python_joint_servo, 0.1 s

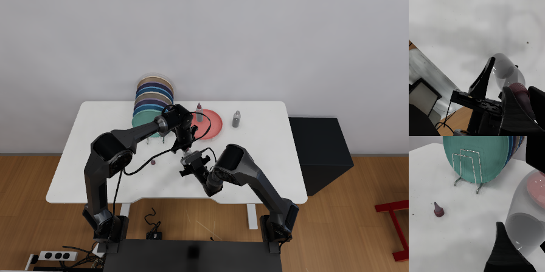R joints 60 132 -43 30 -63 -5, 295 34 102, 76 50 -41, 55 -84 0, 38. L joints -43 115 -90 2 68 -96, 298 35 191, -2 -1 -100, 79 -61 -1, 21. Camera -152 -47 1011, 53 1 -85, 0 -100 -1
right.servo_j([1.042, 2.301, -0.751, 0.522, -1.096, -0.084])
right.gripper.move(0.038)
left.servo_j([-0.751, 2.015, -1.571, 0.032, 1.191, -1.675])
left.gripper.move(0.021)

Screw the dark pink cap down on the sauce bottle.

right.gripper.move(0.000)
left.servo_j([-0.751, 2.015, -1.552, 0.033, 1.169, -1.638])
left.gripper.move(0.010)
